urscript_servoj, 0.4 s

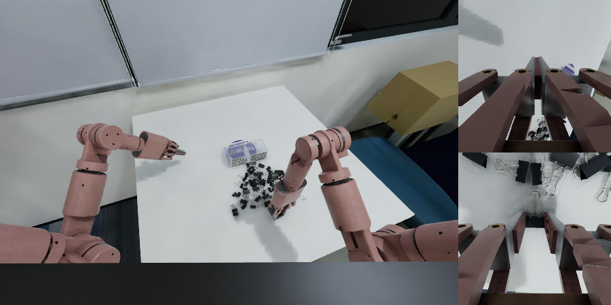R joints -71 111 84 -105 -11 122 -7, 344 -163 16, 0 0 -100, 44 -90 0, 24. L joints -109 -116 92 -108 -2 87 -64, 570 187 77, 48 -46 -74, 53 -52 67, 0. Torso joints 67. Base. Camera 59 0 658, 66 0 -75, 0 -100 -1
servoj([-1.2460, 1.9325, 1.4640, -1.8351, -0.1911, 2.1290, -0.1159]) # right
rq_move(181) # right
servoj([-1.8977, -2.0220, 1.6074, -1.8856, -0.0315, 1.5179, -1.1208]) # left
rq_move(255) # left
set_torso([0.067])
set_base([0.000, 0.000, 0.0000])

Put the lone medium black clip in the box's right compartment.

servoj([-1.2136, 1.9332, 1.4685, -1.8534, -0.1970, 2.1820, -0.1159]) # right
rq_move(201) # right
set_base([0.000, 0.000, -0.0005])
